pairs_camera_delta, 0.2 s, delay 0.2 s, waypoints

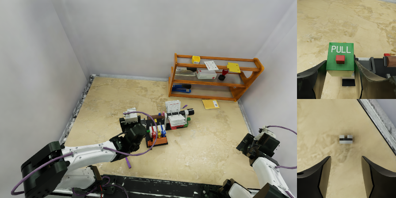R 523 268 767, 45 2 89, 76 52 -40, 55. L -94 117 774, -16 -60 78, 99 -13 10, 47. Camera 819, 2 -62 -79

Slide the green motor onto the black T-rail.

R: position x=-1 y=+0 z=+0 rotation rx=-0.1 ry=-0.3 rz=+0.2 | L: position x=-2 y=-1 z=-1 rotation rx=+0.3 ry=-0.9 rz=-0.9 grip=-13
